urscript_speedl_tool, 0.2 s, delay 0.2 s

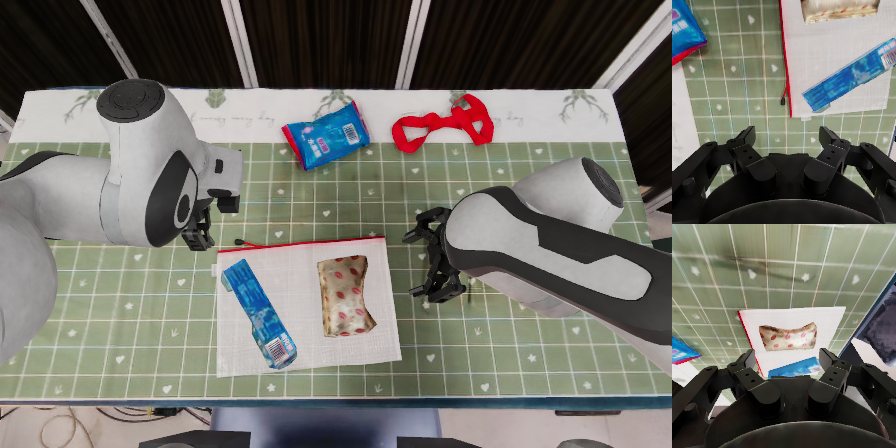R 135 706 209, -50 86 -4, 7 -1 -100, 85. L -212 700 292, 0 100 0, -1 0 -100, 85. Camera 851, 1 93 37, 100 -1 0

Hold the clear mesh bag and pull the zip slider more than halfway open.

halt
